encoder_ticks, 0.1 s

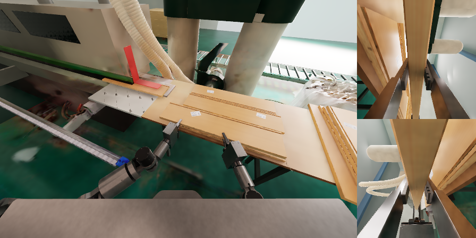R joints 86 -83 40 90 -96 -43 10, 430 -248 105, 99 14 -1, -1 -1 -100, 18. L joints -92 -111 144 -79 -93 -28 15, 531 -13 102, 88 -47 0, 0 1 100, 18. Torso joints 43. Base. Camera 84 2 629, 67 -1 -74, 0 -100 1
3027,1103,2504,3075,955,1563,2165,18,997,787,3689,1153,985,1733,2218,18,43,0,0,2048

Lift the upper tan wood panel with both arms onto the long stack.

3026,1103,2505,3078,959,1567,2158,0,997,787,3692,1147,978,1733,2229,50,43,0,0,2048
